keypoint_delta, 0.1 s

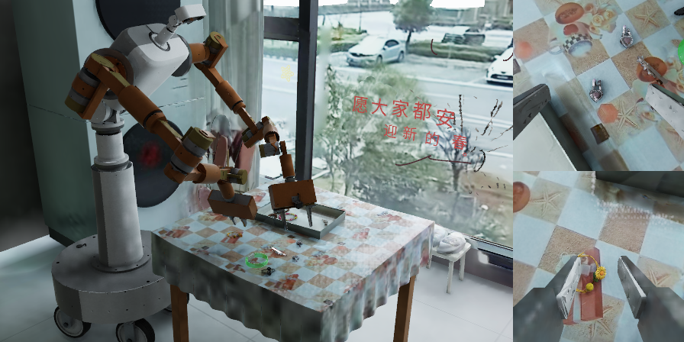R -60 827 1726, 20 85 49, 92 0 -38, 30. L 145 810 1670, 17 85 -50, -95 1 -31, 84. Camera 881, 0 34 94, 100 0 0

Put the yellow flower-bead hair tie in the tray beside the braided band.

R500503500504500497495500500 L500500500504500501496500499
